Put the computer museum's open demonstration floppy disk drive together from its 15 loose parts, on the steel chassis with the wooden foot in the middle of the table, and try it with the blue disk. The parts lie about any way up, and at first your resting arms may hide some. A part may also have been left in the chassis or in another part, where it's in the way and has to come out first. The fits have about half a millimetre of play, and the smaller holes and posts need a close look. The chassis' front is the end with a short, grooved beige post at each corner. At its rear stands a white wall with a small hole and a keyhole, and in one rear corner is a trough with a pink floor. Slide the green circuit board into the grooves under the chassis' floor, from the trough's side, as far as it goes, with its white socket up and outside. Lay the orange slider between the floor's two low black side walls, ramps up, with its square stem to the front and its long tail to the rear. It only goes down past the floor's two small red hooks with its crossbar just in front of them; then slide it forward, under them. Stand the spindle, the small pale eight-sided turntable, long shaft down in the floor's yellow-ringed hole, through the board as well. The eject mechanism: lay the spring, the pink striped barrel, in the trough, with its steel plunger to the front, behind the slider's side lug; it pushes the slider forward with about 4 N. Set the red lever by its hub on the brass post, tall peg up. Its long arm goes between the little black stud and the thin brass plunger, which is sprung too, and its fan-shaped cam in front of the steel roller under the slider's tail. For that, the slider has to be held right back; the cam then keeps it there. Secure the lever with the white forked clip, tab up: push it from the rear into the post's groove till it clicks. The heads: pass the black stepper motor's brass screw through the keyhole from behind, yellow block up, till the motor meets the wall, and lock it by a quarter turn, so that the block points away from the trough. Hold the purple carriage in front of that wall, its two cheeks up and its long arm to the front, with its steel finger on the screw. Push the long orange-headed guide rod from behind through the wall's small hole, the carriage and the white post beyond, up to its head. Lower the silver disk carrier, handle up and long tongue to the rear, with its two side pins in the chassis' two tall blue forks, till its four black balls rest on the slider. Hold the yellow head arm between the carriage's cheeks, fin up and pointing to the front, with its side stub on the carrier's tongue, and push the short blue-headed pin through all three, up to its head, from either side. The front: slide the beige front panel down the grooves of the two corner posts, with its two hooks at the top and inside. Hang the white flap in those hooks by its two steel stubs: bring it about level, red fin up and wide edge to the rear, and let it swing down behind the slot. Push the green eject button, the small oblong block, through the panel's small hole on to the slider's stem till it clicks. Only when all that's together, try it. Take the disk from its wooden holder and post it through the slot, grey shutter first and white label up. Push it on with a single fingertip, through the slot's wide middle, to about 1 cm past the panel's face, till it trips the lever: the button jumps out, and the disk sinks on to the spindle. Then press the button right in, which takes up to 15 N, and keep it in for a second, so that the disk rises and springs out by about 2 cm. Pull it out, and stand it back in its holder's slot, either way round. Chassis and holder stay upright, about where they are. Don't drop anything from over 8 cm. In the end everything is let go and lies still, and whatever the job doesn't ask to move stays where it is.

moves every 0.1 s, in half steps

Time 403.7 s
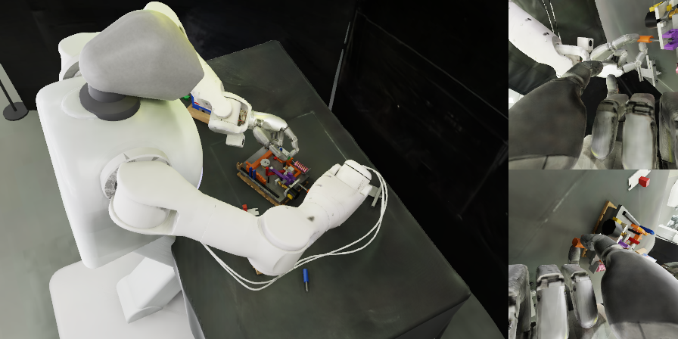C552 R549791447450587498430458443009e513717368 L526762459545549426570532564015e432712537

R497500505497502503493
R495500505
R495500505498500500493
R497500505497500503493
R497500505
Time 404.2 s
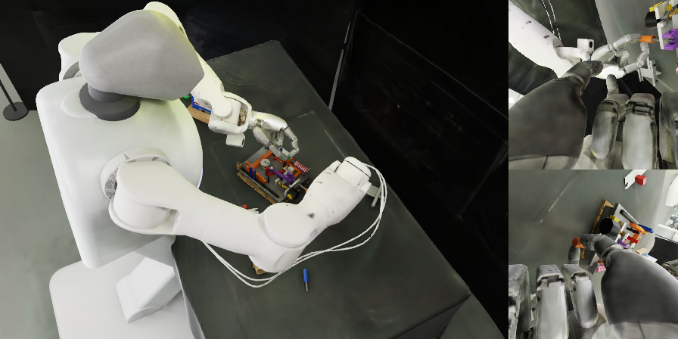C552 R548791448448585496430455444009e513717370 L526762459545549426570532564015e432712537

R496500507499500502493
R495500505
R499500502498500500493
R499500502
R497500505497500503493
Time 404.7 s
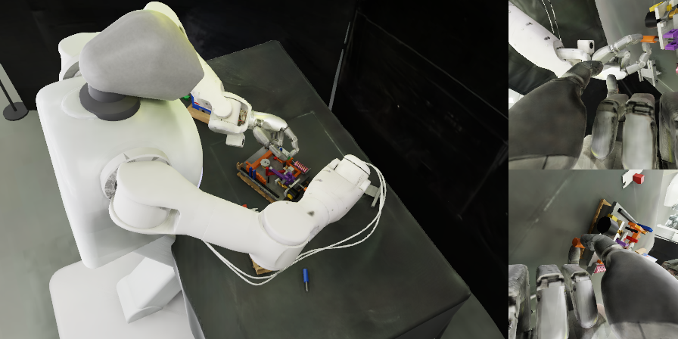C552 R547791449446584494431452445009e513717371 L526762459545549426570532564015e432712537

R495500505
R496500507499500502493
R500500500500500500493
R500500500500500500493
hold
